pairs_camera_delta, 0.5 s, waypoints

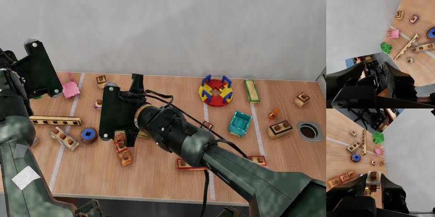R -105 -8 651, -51 -17 84, 14 -98 -12, 31. L -335 -76 583, -40 -24 88, 28 89 37, 53. Camera 712, 0 -58 -81

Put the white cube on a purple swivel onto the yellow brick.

R: position x=+20 y=+67 z=+17 rotation rx=-3.0 ry=+15.9 rz=-28.5 grip=-31 | L: position x=+0 y=-1 z=+0 rotation rx=+0.1 ry=+0.0 rz=+0.0 grip=+1
